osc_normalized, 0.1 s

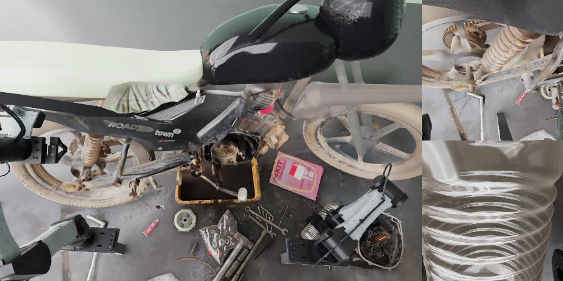R 138 -554 51, 3 -1 -100, -72 -70 -1, 97. L 195 444 706, 48 -1 -88, -1 -100 1, 98. Camera -93 -13 1325, 48 0 -88, 5 -100 2

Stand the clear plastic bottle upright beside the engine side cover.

[0.053, -0.051, 0.006, 0.046, 0.046, 0.001, -0.99, 0.000, 0.000, 0.000, 0.000, 0.000, 0.000, -1.00]
